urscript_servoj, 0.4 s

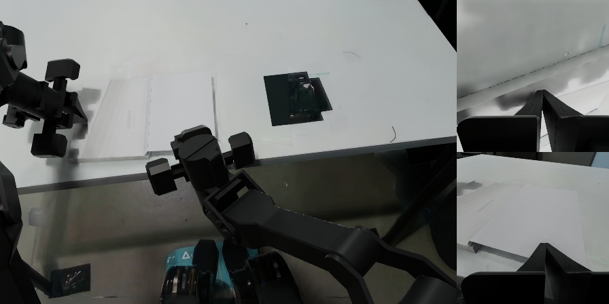R joints 49 112 70 18 23 6, 412 115 39, 85 37 -38, 43 -90 7, 0. L joints 21 121 110 -64 25 -70, 460 349 25, 36 -31 -88, 93 3 37, 0. Camera -13 18 622, 58 4 -81, 9 -100 2
servoj([0.8481, 1.9522, 1.2173, 0.3101, 0.4014, 0.0993]) # right
rq_move(255) # right
servoj([0.3663, 2.1182, 1.9138, -1.1152, 0.4276, -1.2264]) # left
rq_move(255) # left

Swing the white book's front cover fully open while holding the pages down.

servoj([0.8481, 1.9456, 1.2118, 0.3089, 0.3976, 0.1010]) # right
